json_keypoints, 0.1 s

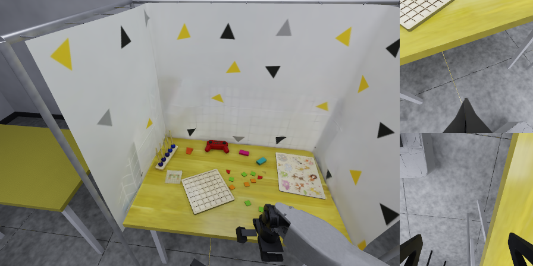R 441 -161 153, -1 0 -100, 100 -1 -1, 89. L 357 64 128, 68 -39 -62, -49 -87 0, 0. Base. Head 0 40. Camera 156 59 912, 77 0 -64, 0 -100 -1
{"right": {"points": [441.5, -160.4, 273.0, 386.3, -160.1, 153.3, 495.4, -161.4, 152.7]}, "left": {"points": [275.3, 110.5, 202.5, 352.2, 55.2, 128.1, 362.1, 72.6, 128.1]}, "base": [0.0, 0.0, 0.000], "head": [0.000, 0.697]}

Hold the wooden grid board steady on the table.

{"right": {"points": [441.5, -160.6, 273.0, 386.0, -160.1, 153.3, 495.8, -161.5, 152.7]}, "base": [9.3, -3.2, 0.007]}
